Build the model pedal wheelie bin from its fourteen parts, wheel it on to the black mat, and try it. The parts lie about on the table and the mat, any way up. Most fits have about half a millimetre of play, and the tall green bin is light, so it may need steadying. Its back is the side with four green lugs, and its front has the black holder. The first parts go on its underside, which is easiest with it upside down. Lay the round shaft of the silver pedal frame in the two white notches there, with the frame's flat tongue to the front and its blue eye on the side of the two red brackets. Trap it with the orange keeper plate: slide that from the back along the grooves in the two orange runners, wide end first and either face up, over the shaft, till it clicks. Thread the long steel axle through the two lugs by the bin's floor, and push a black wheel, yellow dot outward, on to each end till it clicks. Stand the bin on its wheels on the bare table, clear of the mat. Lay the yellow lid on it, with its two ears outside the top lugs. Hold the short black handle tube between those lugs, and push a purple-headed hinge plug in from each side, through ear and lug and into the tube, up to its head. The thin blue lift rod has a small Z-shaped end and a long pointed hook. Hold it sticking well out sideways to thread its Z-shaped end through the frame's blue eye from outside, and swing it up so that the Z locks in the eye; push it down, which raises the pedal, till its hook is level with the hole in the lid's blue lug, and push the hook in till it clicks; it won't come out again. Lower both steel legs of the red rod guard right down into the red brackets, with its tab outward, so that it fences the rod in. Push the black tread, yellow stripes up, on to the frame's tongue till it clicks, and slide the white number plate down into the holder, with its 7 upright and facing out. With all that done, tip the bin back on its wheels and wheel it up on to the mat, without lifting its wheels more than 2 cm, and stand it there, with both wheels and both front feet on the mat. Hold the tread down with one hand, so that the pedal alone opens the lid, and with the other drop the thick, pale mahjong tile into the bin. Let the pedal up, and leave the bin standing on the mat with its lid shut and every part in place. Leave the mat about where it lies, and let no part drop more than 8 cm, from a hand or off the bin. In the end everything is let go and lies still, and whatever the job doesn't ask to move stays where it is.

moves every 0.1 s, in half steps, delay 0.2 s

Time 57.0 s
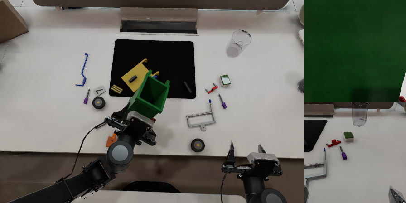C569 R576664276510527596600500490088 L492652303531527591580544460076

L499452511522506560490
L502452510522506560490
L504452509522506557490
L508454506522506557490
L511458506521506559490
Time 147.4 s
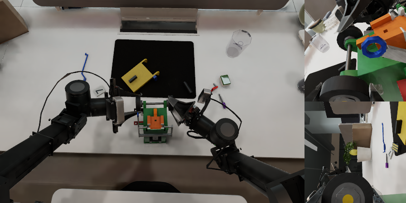C569 R512648308421501561499600497050 L492650305596523515502550413050

hold
hold
hold
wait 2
R500500500500500500514 L501500498500502500514
R500500500500500500509 L500500500500502500509
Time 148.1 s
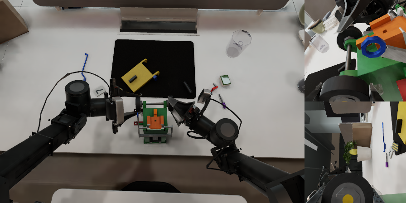C569 R512648308421501561499600497050 L492650305596522515501550413050

R502500501500500500507 L500500500500502500507
R506498506 L500500504
R506498506
R504498505 L498502504
R521500491 L477496501
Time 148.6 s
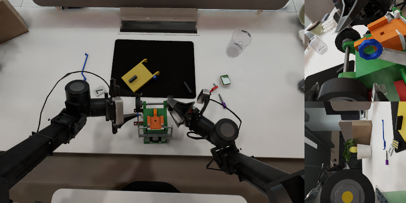C569 R511648307419501559499600497058 L492650304597522513500550413058

R537502477 L456492497
R539490462504502497500 L443476492
R530476453507500495500 L445466489500500500500
R513460450511504488500 L456446488
R500458453509508482500 L464430490
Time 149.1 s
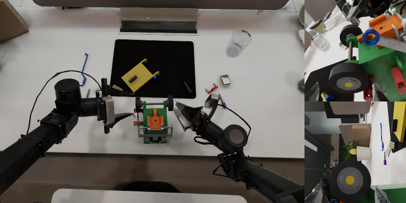C569 R518645301421501562500600499058 L483646304596523515501550413058

R494466447512512477500 L476438489
R497478442512516473500 L482456486
R502496446512516470529 L492482489
R507506454512516470529 L497492494
R509520462513518468518 L497498496
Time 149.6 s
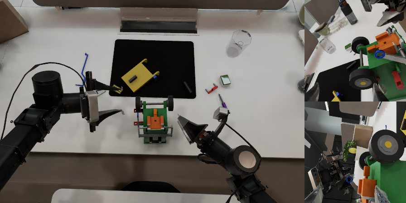C569 R517635287426504568515598511068 L478634302596523515501551414058

R510522464514518465500 L499496497
R512528473518522458500 L499496497
R512534477521524452500 L499496497
R510538485524528447500
R508534493525530445500
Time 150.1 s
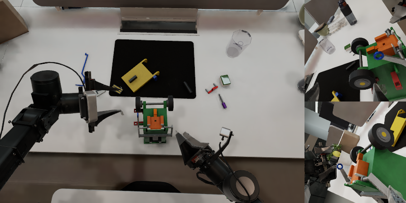C569 R518639278438512578543588521086 L478634302596523514501550413058

R504530500526530443500
R500524504528530444500
R490520506527530446500
R484520505526530448500
R477518506523528453500
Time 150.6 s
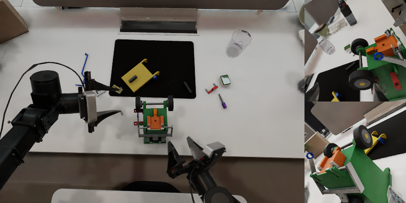C569 R517648277462518591580555523086 L477634302596522514501550413058

R470516505520526459500
R469520504514524465500
R469526504513522468500
R471530503510518473500
R471532503508516477500
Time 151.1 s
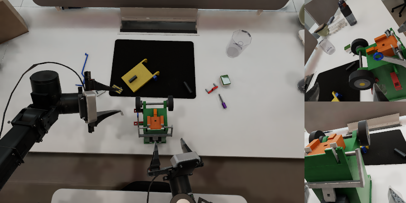C569 R509655278484514598597522512086 L477634302596522514501550413058

R472534505506514480500
R471538507504514480500
R477536508504512484500
R482532508502508488500
R491518504501506494500
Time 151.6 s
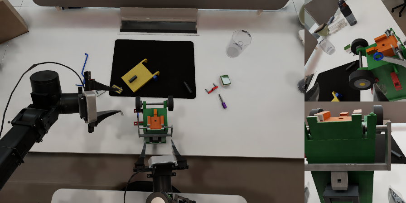C569 R502664280496511599600505504086 L477634302596522514501550413058

R497506501
hold
hold
hold
hold
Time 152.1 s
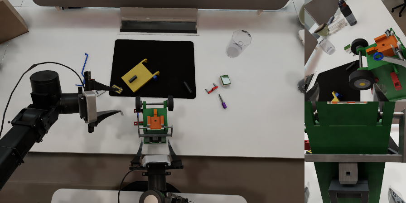C569 R501666280498511599600502501086 L477634302596522514501550413058

hold
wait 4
R499500520
R499502536
R497502535
R496500529
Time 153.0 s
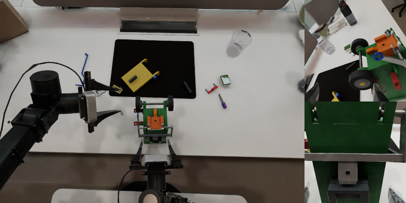C569 R501667283500511599600501500086 L477634302596522514501550413058

R495498527502496501500
R496498525
R496498520
R495498513
R497500514
